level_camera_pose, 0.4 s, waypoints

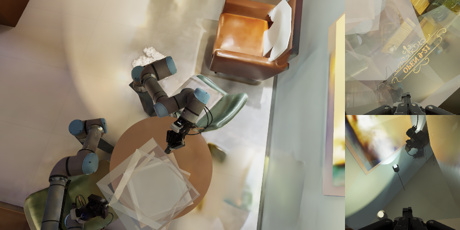R -290 1069 -66, 71 -62 34, -60 -28 75, 1. L -22 1050 153, -51 38 -77, 50 -60 -62, 0. Camera 1799, 0 95 30, 100 0 0
R428767233571438534440472575001 L494763288449538423550440438000

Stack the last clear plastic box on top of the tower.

R427770234572439534441472575000 L493766288448538423550441437000
